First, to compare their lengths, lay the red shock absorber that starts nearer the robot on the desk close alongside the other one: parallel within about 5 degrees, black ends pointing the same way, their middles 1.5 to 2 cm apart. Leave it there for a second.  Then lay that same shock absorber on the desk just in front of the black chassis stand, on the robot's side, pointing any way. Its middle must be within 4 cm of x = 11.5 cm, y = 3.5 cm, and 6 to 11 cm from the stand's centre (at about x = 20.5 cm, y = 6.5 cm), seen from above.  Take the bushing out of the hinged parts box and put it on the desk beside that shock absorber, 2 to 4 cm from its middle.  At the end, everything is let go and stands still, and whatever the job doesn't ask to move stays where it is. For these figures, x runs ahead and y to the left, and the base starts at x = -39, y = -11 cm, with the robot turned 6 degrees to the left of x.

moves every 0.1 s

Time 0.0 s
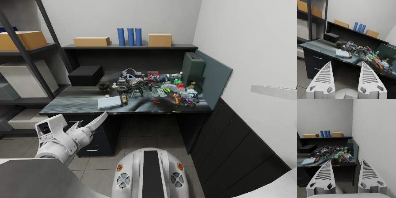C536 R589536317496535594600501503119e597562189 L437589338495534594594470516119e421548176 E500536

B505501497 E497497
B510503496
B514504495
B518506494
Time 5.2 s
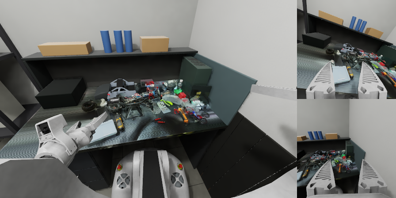C537 R587538317497535594600501503119e595564189 L435591339495534594594470516119e418549176 E500536

B520508493
B520508494
B520508494
B521508494
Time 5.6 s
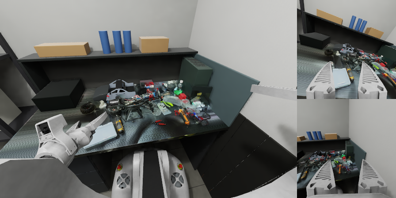C536 R587538318497535594600501502119e594564190 L436591340496534594594470515119e418549177 E500536

B521508494
B521508494
B521508493
B521508493
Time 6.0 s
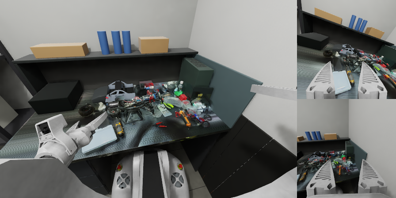C536 R589540315497535594600501503119e596566187 L438593338495534594594470516119e420552175 E500536

B521508493
B520508494
B520508494
B520508494
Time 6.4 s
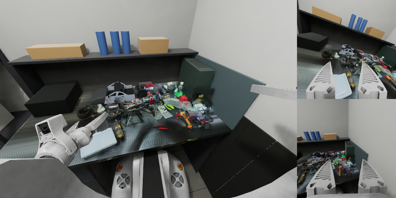C537 R588539316497535594600501502119e595565188 L436592339496534594594470515119e418551176 E500536

B520508494
B521509494
B516507495
B511506497
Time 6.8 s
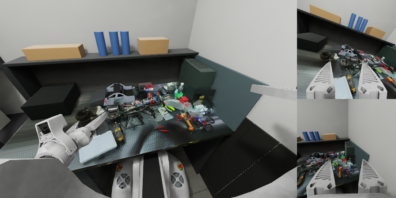C536 R588536315497535594600501502119e595562187 L437589338496534594594470515119e419548175 E500536

B507504499
hold
hold
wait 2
R498501502500499500495
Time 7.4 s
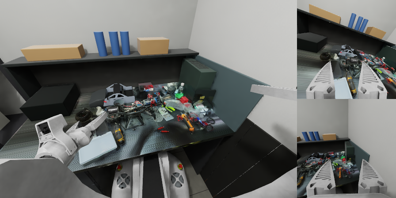C537 R588541319496535594600501504119e596567191 L436594340494534594594470516119e420552177 E500536

R496502504499497500495
R492505508499494500494
R489507511498492500494e513497507
R483510516498488500494e519496511
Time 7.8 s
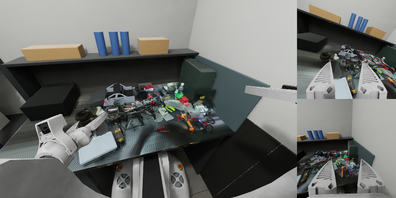C537 R584544322487537592599502513107e601567195 L436594340494534594594470516119e420552177 E500536

R479511520498485500494
R475513522498483498494
R473514523499483496494e526504533
R471515523500483494494e520503530
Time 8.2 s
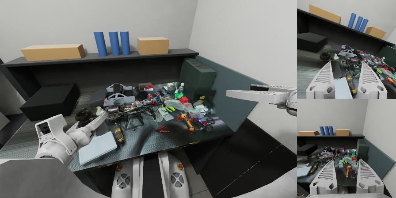C536 R579546326470540587595501532099e613564201 L440590337495534594594470516119e423549174 E500536

R470516523500483494494
R470516522500483494494
R471516521500483494494e519489519
R471518520499484493494e521478510
